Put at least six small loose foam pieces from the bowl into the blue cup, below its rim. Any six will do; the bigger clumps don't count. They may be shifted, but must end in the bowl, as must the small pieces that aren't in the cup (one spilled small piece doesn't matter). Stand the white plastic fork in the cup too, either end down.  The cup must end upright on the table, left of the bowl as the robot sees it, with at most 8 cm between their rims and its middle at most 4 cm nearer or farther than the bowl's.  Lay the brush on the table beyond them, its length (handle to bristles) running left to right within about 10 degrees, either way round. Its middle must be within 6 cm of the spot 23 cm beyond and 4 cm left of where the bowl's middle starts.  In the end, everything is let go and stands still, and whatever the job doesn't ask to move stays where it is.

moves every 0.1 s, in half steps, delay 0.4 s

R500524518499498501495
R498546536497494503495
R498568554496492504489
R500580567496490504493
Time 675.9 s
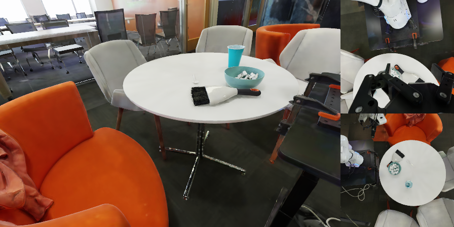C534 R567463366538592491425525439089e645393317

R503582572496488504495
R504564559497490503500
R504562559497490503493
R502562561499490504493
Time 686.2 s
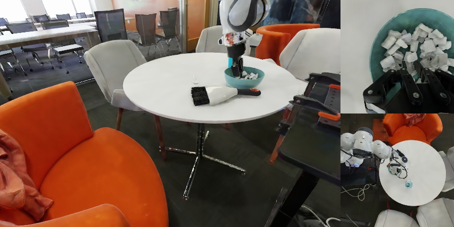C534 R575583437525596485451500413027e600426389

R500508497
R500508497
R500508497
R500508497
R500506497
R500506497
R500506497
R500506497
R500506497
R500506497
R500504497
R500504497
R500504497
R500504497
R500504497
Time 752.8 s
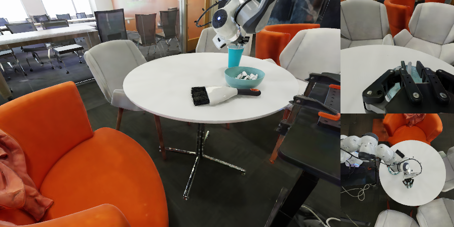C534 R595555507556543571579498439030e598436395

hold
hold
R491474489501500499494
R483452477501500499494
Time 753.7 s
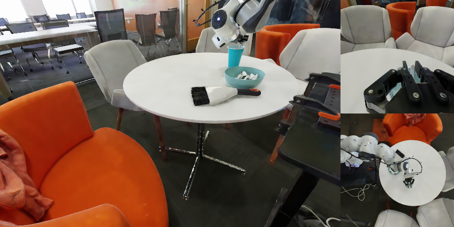C534 R592551509555540573580500440024e597435394

R473508391480524520493
R474516394479526521493
R475514401480526520494
R470512398480526522500
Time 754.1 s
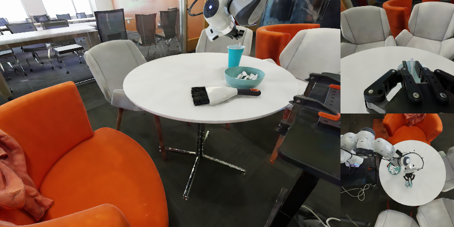C534 R583545499556545569575506434024e596429389

R467512399480526522500
R470510401482526524500
R468510400482528524492
R468510397483528525492
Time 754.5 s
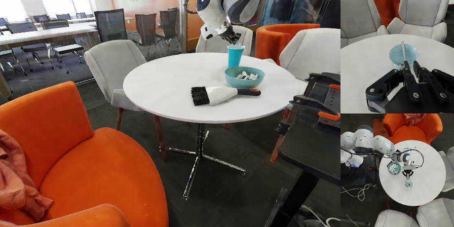C534 R578548488559555560567508426017e596427387

R470508401483526525493
R468508400483528525500
R467510399482528527500
R470508404483528525500
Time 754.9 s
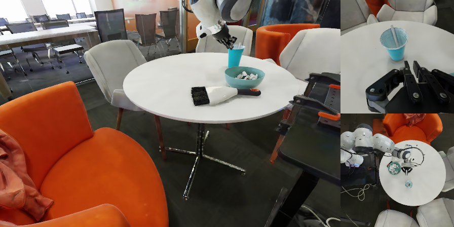C534 R570552475558566547556510417012e595426385

R466508403482528527491
R464510402482528527491
R463508406483526528493
R463512406482526529500
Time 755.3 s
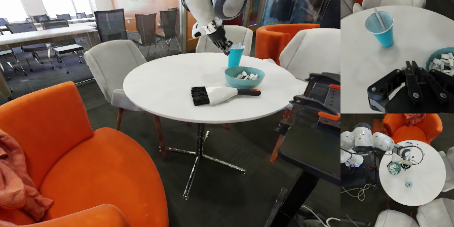C534 R564556463556575535543510410009e595425384

R461516405484526531500
R468516413485526529500
R471524418485522526500
R477528426487520523500
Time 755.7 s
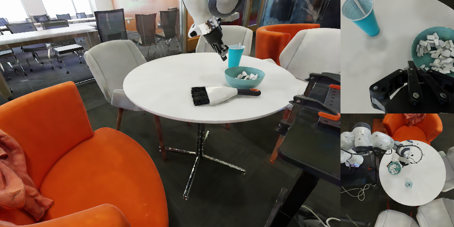C534 R558560451552583523530508405000e596424384

R479528433490516520500
R481528443490514518500
R483524453490512515500
R485522460491510513500
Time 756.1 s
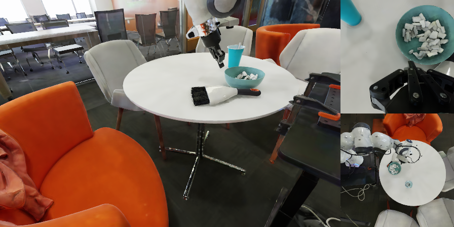C534 R552565440544589512518505402000e596424384

R487520467492508512500
R488516471492506512500
R488514474492506512500
R488514474492506512500
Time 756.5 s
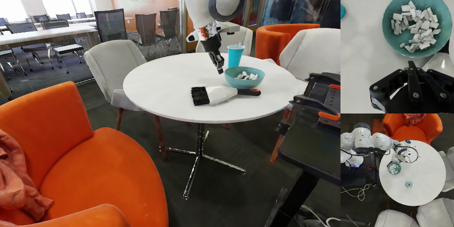C534 R551569434540591508513503401000e596424385

R488512474494506510500
R490512472494506510500
R490508475494506510500
R492502479495504509500
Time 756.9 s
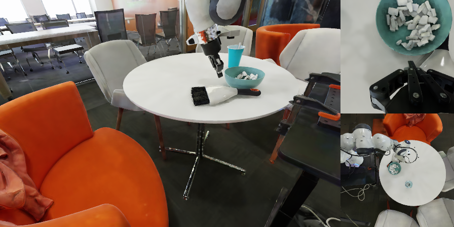C534 R550573432539592506511502401000e596426386

R492498482495504509500
R492494485495504509500
R492494485495504509500
R493494483493504507500
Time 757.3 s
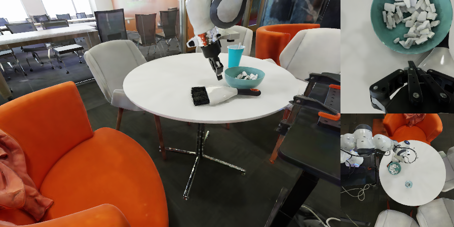C534 R549575430538593505509502400000e595427386

R493494483493502507500
R493494483493502507500
R493494483493502507500
R493494483493502507500
R493494483493502507500
R495494488495502506500
R499494492
R503492497
R501492499
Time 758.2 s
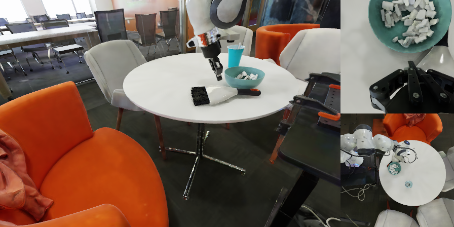C534 R549575430536593504508501400000e596427387

R501492499
R501492499
R501492499
R501492499
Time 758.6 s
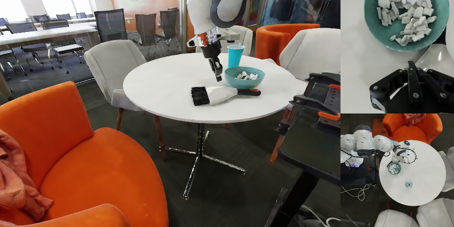C534 R548576429535594502506500400000e597427387

R501492499
R501492499
R501492499
R501494499
hold
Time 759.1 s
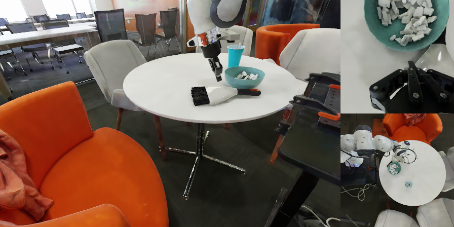C534 R548576429534594502507499400000e597427387

hold
hold
hold
hold
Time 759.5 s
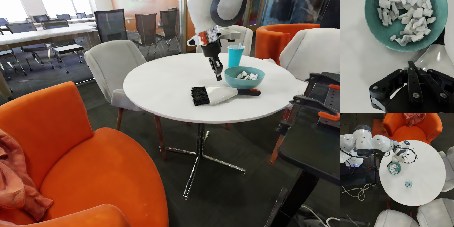C534 R548575428534594502507499400000e597426387

hold
R507522501
R514544502
R521562503
R525574508
R516562490
R505544470
R496526451507498498500
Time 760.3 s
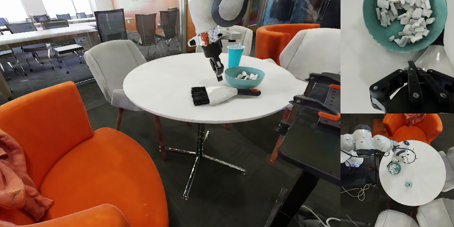C534 R549575428534594502508499400000e597426387

R490514438507498498500
R490508433508498497500
R490502433508498497500
R501474463508498497500
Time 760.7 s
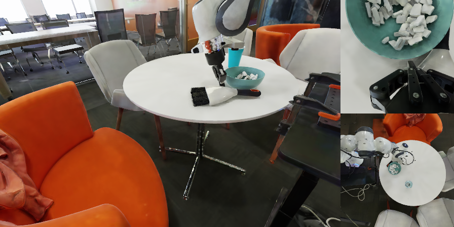C534 R552583424533594499507497400000e596429389

R511448491508500497500
R523426499509506508518
R534412495508512518518
R546428463506518529535
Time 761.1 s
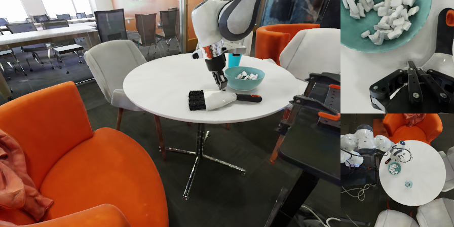C534 R550585413533594499508496400000e594428386

R556450443503520532526
R550470443503518524517
R543484442501516520527
R531490450503514518519
